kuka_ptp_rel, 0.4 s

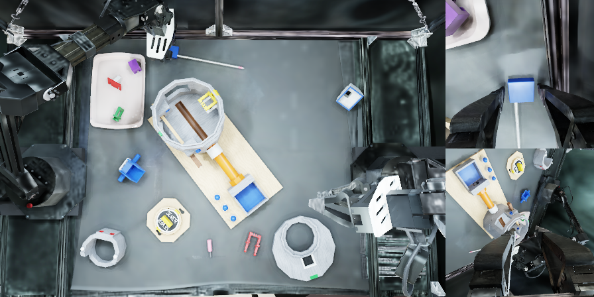R joints 5 -38 23 2 61 -101, -31 -166 353, -9 69 -72, -26 68 68, 25. L joints 51 37 -13 0 66 -120, 381 145 17, -1 1 -100, 99 -17 -1, 42. Camera 7 6 846, 10 -2 -99, 0 -100 2

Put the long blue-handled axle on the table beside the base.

R: GRIP(26.8)
L: PTP_REL {A1 -0.07, A2 0.25, A3 -0.17, A4 -0.09, A5 0.20, A6 0.19}
L: GRIP(0.0)
